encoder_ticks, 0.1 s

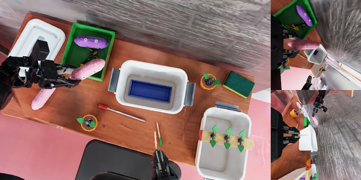R joints 48 -23 30 -98 -7 -39 -4, 163 -64 130, 87 47 -14, 43 -87 -25, 9. L joints 21 53 2 -108 34 32 -52, 342 283 152, 28 -75 -60, -76 -56 33, 42. Camera 203 27 1049, 17 5 -99, 27 -96 0
2597,1791,2394,935,1964,1605,1997,9,2287,2648,2075,820,2436,2412,1462,42

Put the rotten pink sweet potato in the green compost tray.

2597,1791,2394,935,1964,1605,1997,0,2106,2667,1915,970,2279,2289,1364,0
